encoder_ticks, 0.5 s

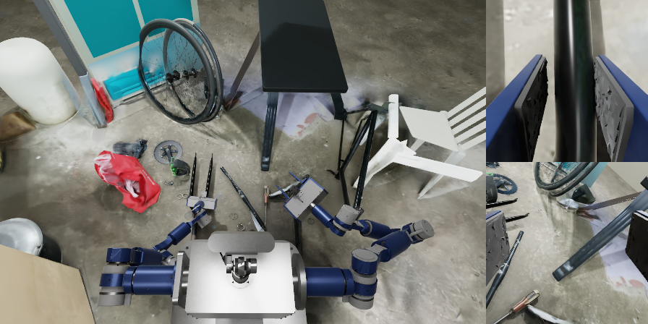R joints -47 36 49 -153 31 73 22, 413 -190 544, 80 47 -38, 60 -66 46, 69. L joints -100 -102 124 -52 33 42 -48, 554 202 57, 57 -2 -82, -10 -99 -4, 26. Camera -142 3 1584, 53 -1 -85, 1 -100 2
1517,2455,2601,309,2400,2873,2299,69,907,893,3459,1451,2421,2522,1502,26

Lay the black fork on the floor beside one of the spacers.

1519,2467,2600,309,2394,2885,2300,70,897,887,3453,1495,2440,2493,1478,0
